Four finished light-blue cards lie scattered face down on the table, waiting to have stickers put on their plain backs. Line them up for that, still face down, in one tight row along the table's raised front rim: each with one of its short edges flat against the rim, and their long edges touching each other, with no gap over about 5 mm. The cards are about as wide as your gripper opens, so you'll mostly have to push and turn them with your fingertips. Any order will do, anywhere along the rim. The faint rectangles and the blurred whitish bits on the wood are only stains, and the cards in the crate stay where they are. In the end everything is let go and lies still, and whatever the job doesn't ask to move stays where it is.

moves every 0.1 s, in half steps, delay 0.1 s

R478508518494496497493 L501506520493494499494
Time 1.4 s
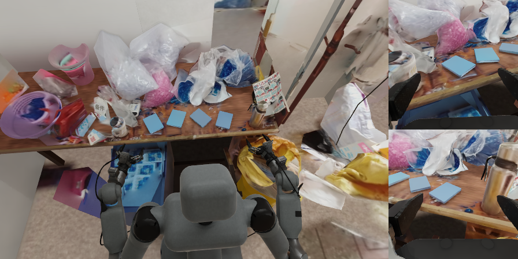C559 R579767398468527591594499534101e602778243 L413767386518529594598503480100e414780231

R455514537490494493493 L502514540486490498494
R442512545488492492495e580478573 L515508549487492496495e423482549
R441514546488490492492e585466578 L513508550487490496492e386438539
R441520544487490491493 L513522545482492499493
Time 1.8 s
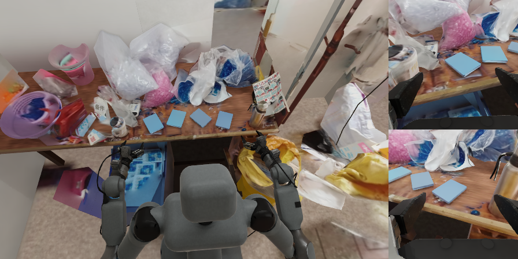C559 R571769405466535587593498537094e612776253 L412769394511536593599498489094e405779239

R445518545486492492495 L512524543482492499495
R464506527493494496500e551466557 L507512528492496500500e431446540
R467508527494494495492 L507512528492496500493e447460546
R455522537488494492492 L502524537483490498493
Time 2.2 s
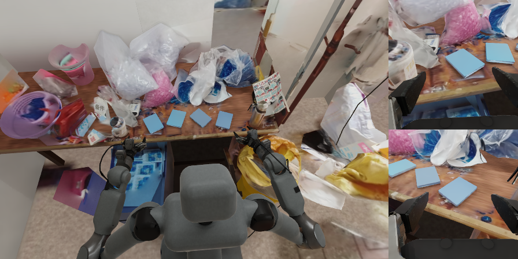C559 R562772413463543582591497542088e624770270 L414773402506545589600496495088e387767249

R445518548488492492495e561430611 L506518546483490498495
R469512528493494493500e547436567 L507506531492494500500e456458557
R473514527493496493493 L504510531492494500492e460454558
R458520537488494492493 L505520539486490498492
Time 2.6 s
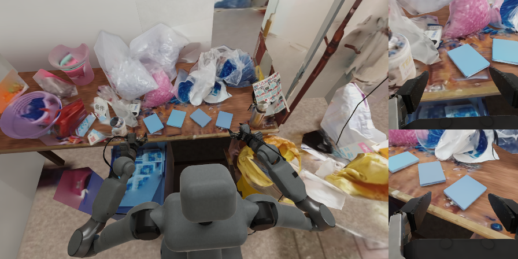C559 R553776419462551577589496546081e633759286 L414776409501553585600494502081e378761263

R445516548488492492495e519438612 L504516549484490499495
R473508532494496495500e517444570 L506506532492496500500e481474559
R473510529494496495492 L504506534491494498493e485476557
R459520539488494492493 L500518538486490498493
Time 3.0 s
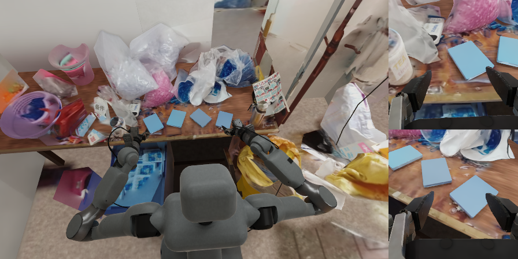C559 R545778426461557573587496550076e636751302 L415779415498560580599493508075e375758276

R447516549488492492495e489440607 L505516551486488498495
R473506535495496493500 L507508534491494498500e497484557
R475508534494496492492 L504508534493494499493e499484554
R459520539488494492493 L499516540487490499493
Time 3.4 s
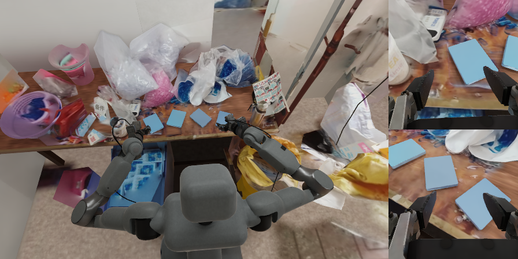C559 R536782433461565566584496554068e633743320 L415783423493568573598493517068e376758292

R451516550488492492495 L508520548484490496495
R476508535494496495500 L503510532491494498500e504480552
R476510535494496492493 L500510533490492499492e506478552
R461520540488494492493e459442574 L499518540484488499493
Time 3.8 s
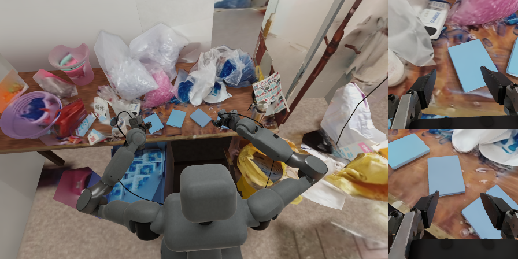C559 R528786440461571559581496558062e627735334 L416786430489574566597493524061e379758305

R450518549490494491495 L505518551484488496495
R482510538495498493500 L503512532491494498500e509478546
R477514534493496493500e461456546 L501512531491494498500e505466542
R465522541488496492500e440440562 L496518537486490501500
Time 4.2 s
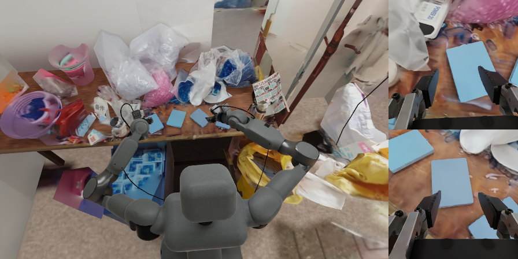C559 R519789446461576553578497562056e620727346 L417789437488580559595493530055e383757316

R451516550490494491500 L502522548484488499500
R482510538495498493500 L503514532490492499500e516472545
R482514538493498493500e446458538 L500514530489492498500e510462542
R465522541488494492500e419444550 L495518538487488499500
